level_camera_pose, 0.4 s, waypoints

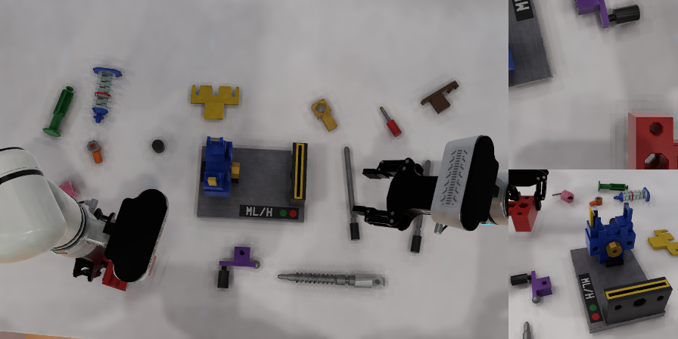R 153 839 185, -65 73 20, 30 0 96, 45. L -201 869 111, 0 100 -1, -28 -1 -96, 28. Camera 917, 0 97 25, 100 0 0
R538710296435573520530500596045 L450717278500600499472499404028

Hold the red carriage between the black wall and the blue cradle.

L461721279500600500446500416016
